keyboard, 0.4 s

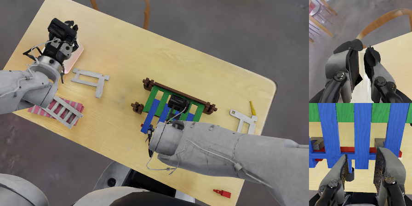R 64 792 89, 9 97 25, 93 1 -36, 33. L -271 636 414, 28 18 94, 78 53 -33, 3. Camera 920, 0 97 24, 100 0 0

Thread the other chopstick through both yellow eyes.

L> d7 r16 s4 x3
